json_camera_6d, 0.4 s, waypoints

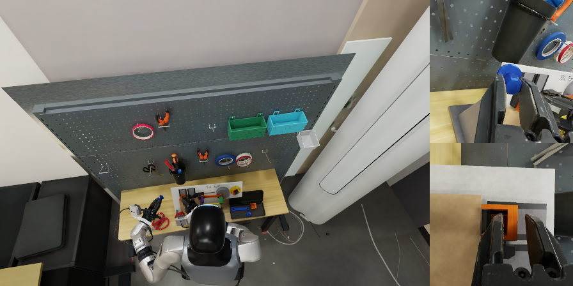R -164 292 1171, -66 -41 63, -4 -82 -57, 19. L -274 281 1109, 42 -74 53, 86 13 -49, 15. Camera 1328, 0 -57 -82
{"right": {"position": [-0.164, 0.292, 1.171], "rotation": [-0.754, 0.395, -0.525, -0.035, -0.823, -0.568], "gripper": 0.019}, "left": {"position": [-0.274, 0.281, 1.109], "rotation": [-0.295, -0.659, -0.692, 0.859, 0.134, -0.494], "gripper": 0.015}}

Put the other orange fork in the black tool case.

{"right": {"position": [-0.165, 0.292, 1.175], "rotation": [-0.755, 0.394, -0.524, -0.037, -0.824, -0.566], "gripper": 0.019}, "left": {"position": [-0.274, 0.281, 1.109], "rotation": [-0.295, -0.659, -0.692, 0.859, 0.134, -0.494], "gripper": 0.000}}
